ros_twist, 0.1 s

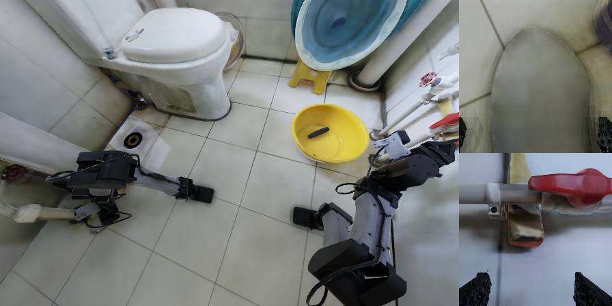R 237 -501 282, 61 -79 6, -3 5 100, 60. L -196 664 28, -58 40 -71, 56 83 1, 93. Camera -82 5 734, 40 19 -90, 22 -97 -10

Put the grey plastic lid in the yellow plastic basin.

right_twist: {linear: {x: 0.000, y: 0.000, z: 0.000}, angular: {x: 0.00, y: 0.00, z: 0.00}}
right_gripper: {position: 0.060}
left_twist: {linear: {x: 0.002, y: 0.001, z: -0.009}, angular: {x: 0.00, y: 0.00, z: 0.00}}
left_gripper: {position: 0.094}
